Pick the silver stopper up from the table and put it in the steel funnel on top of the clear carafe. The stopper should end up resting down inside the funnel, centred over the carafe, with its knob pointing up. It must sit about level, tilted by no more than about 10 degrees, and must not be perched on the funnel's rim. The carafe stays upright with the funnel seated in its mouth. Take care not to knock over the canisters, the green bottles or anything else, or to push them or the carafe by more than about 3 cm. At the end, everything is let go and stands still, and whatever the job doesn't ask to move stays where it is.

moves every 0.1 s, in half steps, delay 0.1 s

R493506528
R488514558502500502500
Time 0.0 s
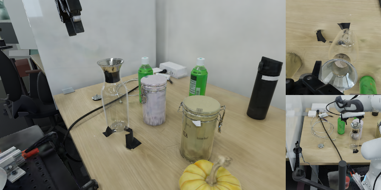C527 R457518375516598489445518582087e385421284

R488514558
R483524573502502506489
R481532581502502508489
R478540593504504508492
R481534577504504508500
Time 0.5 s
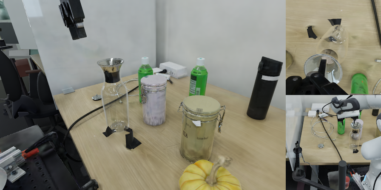C527 R454522386516598491444516581076e390418291

R481540579504504510487
R481544581504504510487
R480550587504504510490
R483540571504504510500
R487546572504504510487
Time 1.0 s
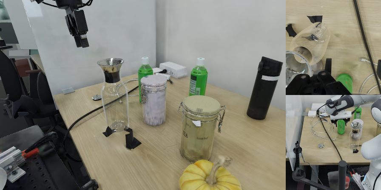C527 R451529397512599493443513582063e398415301

R489550574504504510487
R488558582504504508491
R491546566502504506500
R493552566502502506488
R497556568504502506487
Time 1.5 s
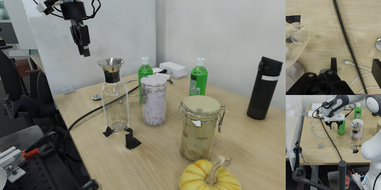C527 R447539409506600496443507582049e410415314

R497564576504502506489
R497552562502502504500
R497558562502502506491
R495562564502504506491
R495570570504504506491
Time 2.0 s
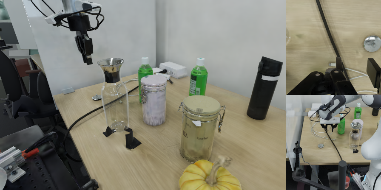C527 R446549419503600498443503582029e420417325

R496558558
R494564558
R492570558
R489578564
R494564552
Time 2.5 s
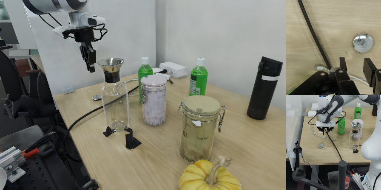C527 R444561428501600499444501583029e429423336

R496572548
R500572542
R502572540
R500568536
R503552530
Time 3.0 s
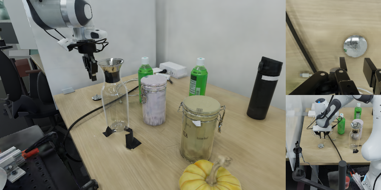C527 R442573434500600499444500583029e436430346

R505544524
R505536518
R507532514
R506528510
R506526510
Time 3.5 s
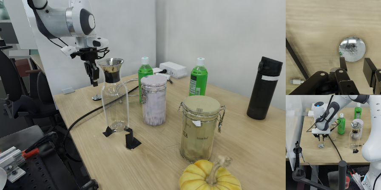C527 R442579436499600499444500583029e438435351

R506524510
R506524510
R506522508
R506518508
R506512506
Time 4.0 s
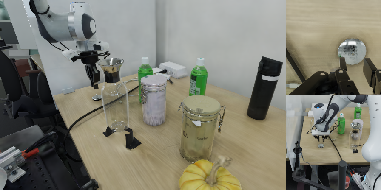C527 R442583437499600499444500583029e439437353

R508508506
R508504504
R508504504
R506504504
R504504504
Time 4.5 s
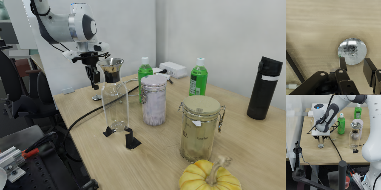C527 R442583437500600499444501583029e439437354

R502504504
hold
hold
hold
hold
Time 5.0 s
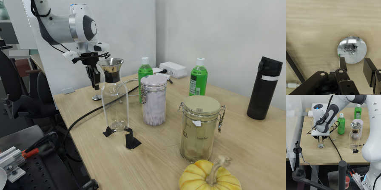C527 R442584438501600499445501583029e439438355

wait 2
R496514500
R492528500
R492530500
R492534502
R496530504
R498526504
R500524504
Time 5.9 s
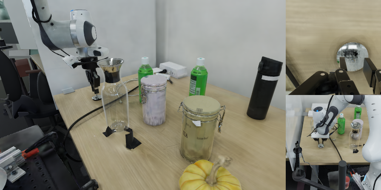C527 R441590438501600499444501583029e439441358

R500518504
R500518504
R500518502
R500518502
R500512502
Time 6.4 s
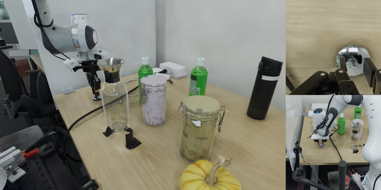C527 R441593438501600499444501583029e440443359

R500508502
hold
hold
hold
hold
R500500500500500500471
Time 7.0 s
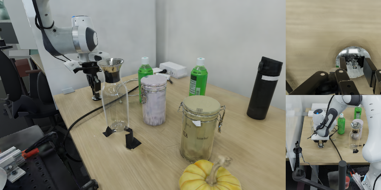C527 R441594438501600499444501583029e440444360

R500500500500500502471
R500500500500500502474
R500500500500500502485
R500500500500500502494
R500500500500500502495
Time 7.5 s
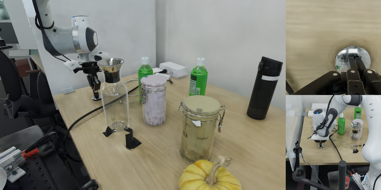C527 R441594438501600499445501583005e440444360

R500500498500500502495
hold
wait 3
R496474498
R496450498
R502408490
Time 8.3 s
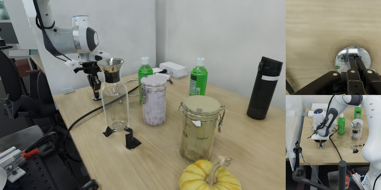C527 R441594439500600500445500583005e440443359

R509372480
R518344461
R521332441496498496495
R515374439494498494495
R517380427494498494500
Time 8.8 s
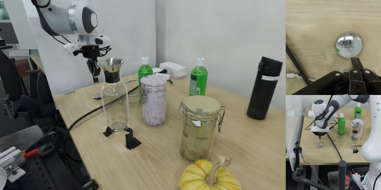C527 R444571440498600502445497583000e438433348

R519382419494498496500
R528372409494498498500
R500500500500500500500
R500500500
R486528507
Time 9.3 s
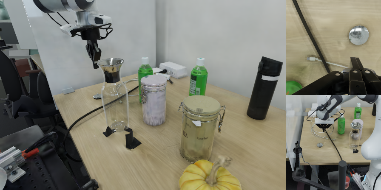C527 R448558434499600502444498583000e432424338

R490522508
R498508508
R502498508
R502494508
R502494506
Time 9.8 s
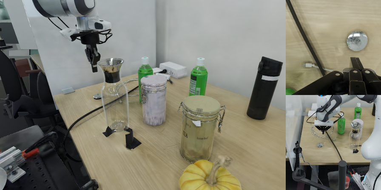C527 R446561434496600501444497583000e434426340

R502496504
hold
hold
hold
hold
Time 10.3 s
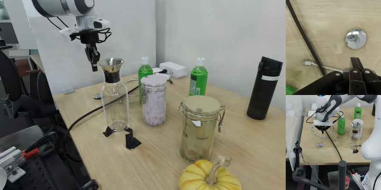C527 R446561435498600502445498583000e434426340

hold
hold
hold
hold
hold
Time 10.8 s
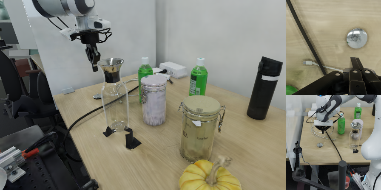C527 R446561435498600501445498583000e434426340

R494518510498500500524
R487540519498500500524
R481566529498500500526
R478590539498500500516
R480592539498500502507
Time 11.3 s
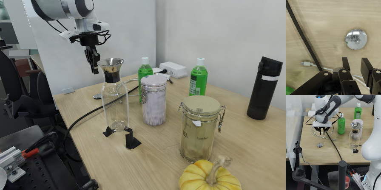C527 R445566437500600500444500583029e435429344

R484600535
R489598532498502502500
R493594528
R495574522
R495564518
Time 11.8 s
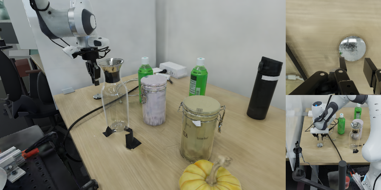C527 R442581440501600499444501583029e438437354

R497554514
R497548512
R498544510
R498540508
R498530508
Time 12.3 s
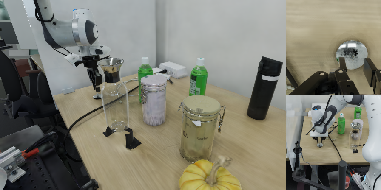C527 R442589442500600499444501583029e439442359

R498528506
R498528506
R496530506
R496532504
R496526504
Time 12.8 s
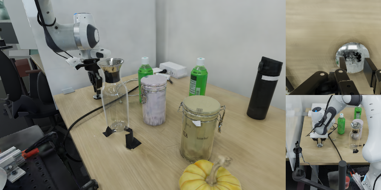C527 R442592442501600499444501583029e440444360

R496520504
R498514504
R498512504
R498510504
R498508502
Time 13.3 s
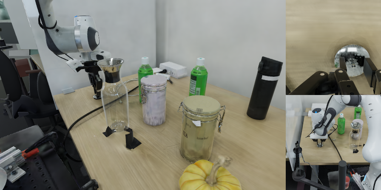C527 R442594442500600499445501583029e440446362

R500504500
R500502500
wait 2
R498498496
R498496492
R498496492500500500471
R498496492500500500471
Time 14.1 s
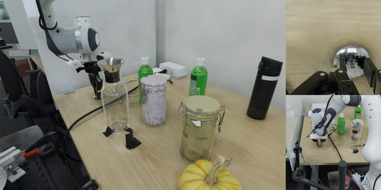C527 R442595443500600499445501583026e440446362

R496496492500500500474
R496498490500500500484
R497500488498500500494
R497500488498500500495
R497500488498500500495
R497500488
R497500488
R497498488
R496498490
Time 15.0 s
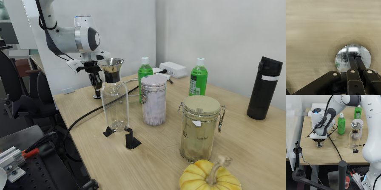C527 R442594443500600500445500583005e440446362

R498474490
R500448490
R509406486
R515366483
R523338469
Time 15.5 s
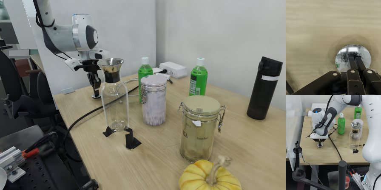C527 R441591440500600499445501583005e439443359

R530326455
R524366459
R524372451
R524374443
R529364435
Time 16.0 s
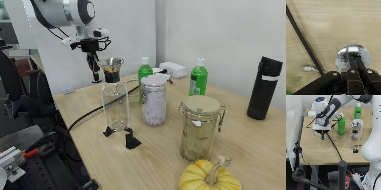C527 R446568434501600499446501584005e434428344

R537352428
R542348418
R542350412502494500495
R542356406502494500495
R542364404502494500495
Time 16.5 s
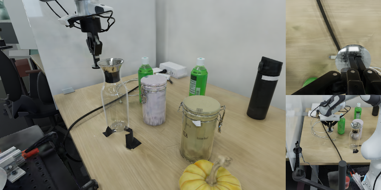C527 R455545419500600498447502585005e421418325

R546372398504494500495
R548380396504494500495
R546400402504494500495
R540418410506494502495
R535432419506494502495
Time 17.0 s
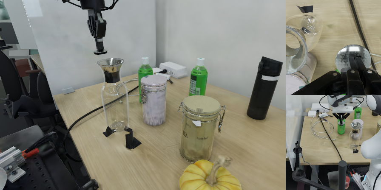C527 R466528400502600497447504585005e408414309

R533452425506492502495
R531464435506492502495
R524474445506492502495
R520478457506494502495
R515476473506494502495
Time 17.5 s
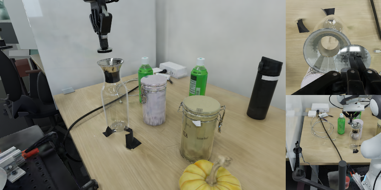C527 R472526385501600497447503585005e401414301

R513480483506494502495
R510482490506494502495
R510484494506494502495
R512484499506492500495
R512484501506492500495
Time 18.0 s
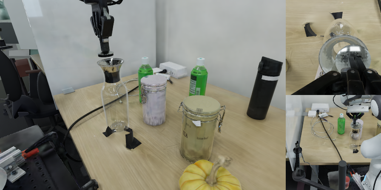C527 R473528380500600496447503585005e400415300

R514484501508494500495
R516484501508494498495
R516480507508494498495
R514478511508494498495
R513474515508492496495
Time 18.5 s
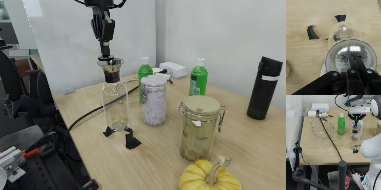C527 R474529378499600496447503585005e400414299

R511474516508492496495
R511474516508494496495
R511474516508494496495
R509476514508494498495
R505482512506496500495
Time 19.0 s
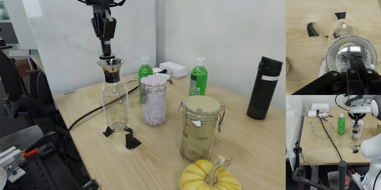C527 R475528378501600498445502584005e399415299

R502490510
R500496508
R500500506
R500502504
hold
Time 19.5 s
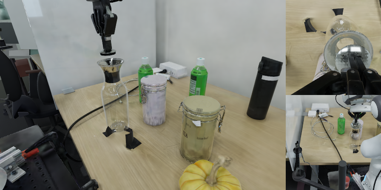C527 R475526379501600500444500583005e398415298

hold
hold
hold
hold
hold
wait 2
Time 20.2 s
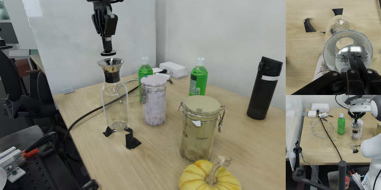C527 R476526380500600500444500583005e399415299

hold
hold
hold
R502520496
R504538494
R506544494
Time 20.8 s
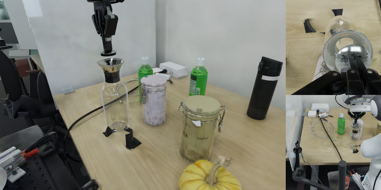C527 R475527380499600499444500583005e400415300

R508550496
R508548498
R506544498
R504538498
R504534498502498494495
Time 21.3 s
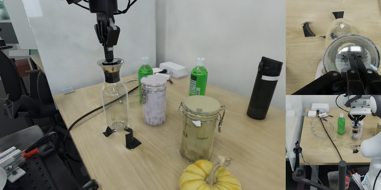C527 R476534379498600498445500583005e403414303

R504524498502498494495
R504522498502498494495
R504524498502498494495
R504526498502498494495
R504524498502498494495
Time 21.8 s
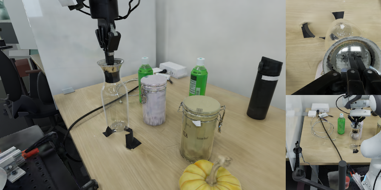C527 R476537379498600499445500584005e405414304

R504520498502498494495
R504514498502498494495
R502510498500498494495
R502510498500498494495
R502510498500498494495
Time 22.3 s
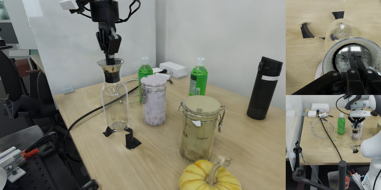C527 R476539380498600499445500583005e406414305

R502508496500498494495
R502506496
R500504494
R498504494
R498504494
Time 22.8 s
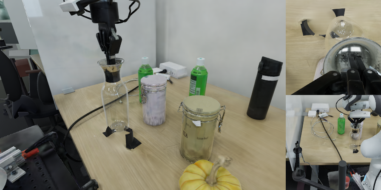C527 R477539380500600500444500583005e406414305

R496504494
R496504496
R498504496
R498504496
R498504496
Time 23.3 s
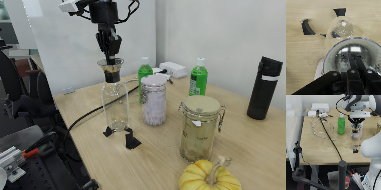C527 R477539379501600499444501583005e405414305

R498504498
R498504498
R498504498
R498504498
R498504498
R498504498
R498504498
R498502498500502500514
R498502498500502500512
R498500498500502500511
R498496496
R498474496
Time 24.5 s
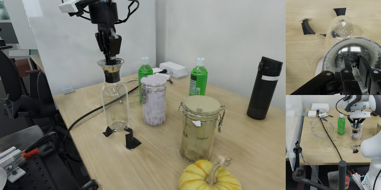C527 R477539380501600500444501583017e405414304

R498450496
R498418496500502502540
R498388498500502502540
R500382500500502502540
R500388502500502502540
